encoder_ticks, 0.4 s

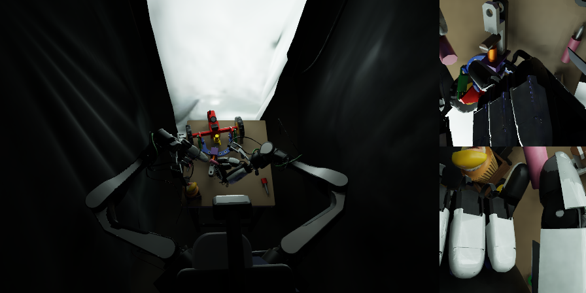R joints -20 -71 70 -111 67 -80, 386 41 132, 44 44 -78, 82 -54 16, 14, tips 49 88 59, 51 48 64, 27 74 -2, 39 71 -18, 48 69 -36. L joints -4 -55 61 6 70 -29, 391 102 164, 7 -93 -36, 40 36 -84, 24, tips 33 -103 64, 36 -44 71, 25 -74 9, 40 -72 -4, 57 -69 -15. Camera -100 38 1163, 49 -1 -87, 1 -100 1
1816,1238,2848,791,2809,1139,14,49,88,59,51,48,64,27,74,-2,39,71,-18,48,69,-36,2008,1426,2741,2113,2847,1723,24,33,-103,64,36,-44,71,25,-74,9,40,-72,-4,57,-69,-15

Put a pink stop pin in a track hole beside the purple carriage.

1824,1239,2849,797,2806,1122,0,49,88,59,51,48,64,27,74,-2,39,71,-18,48,69,-36,2008,1426,2741,2113,2847,1723,28,33,-103,64,36,-44,71,25,-74,9,40,-72,-4,57,-69,-15
